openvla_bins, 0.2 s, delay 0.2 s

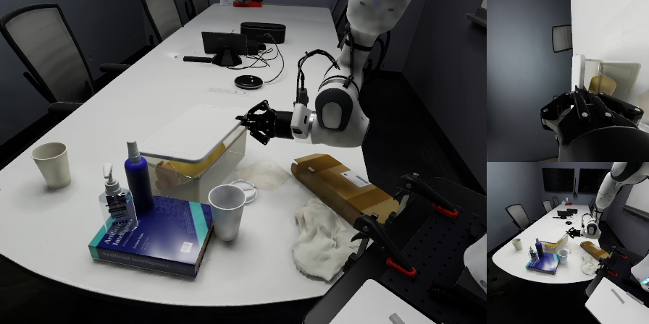R -8 -121 956, -91 -14 39, 8 86 51, 13. Camera 610, 5 -82 -57

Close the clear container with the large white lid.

128 128 127 128 128 128 0
